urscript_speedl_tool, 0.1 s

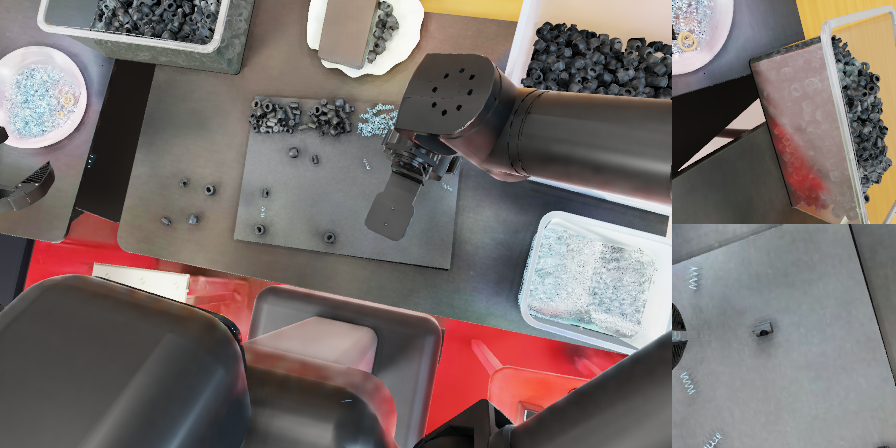R -1 801 164, 0 100 0, -91 0 41, 5. L -580 724 203, 46 57 68, 83 1 -56, 94. Camera 850, -16 98 10, 99 16 0

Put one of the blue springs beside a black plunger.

speedl(in_tool([0.142, -0.005, -0.004, 0.00, -0.03, -0.41]), a=5) # right
rq_move(255) # right
speedl(in_tool([0.000, 0.000, 0.000, 0.00, 0.00, 0.00]), a=5) # left
rq_move(0) # left
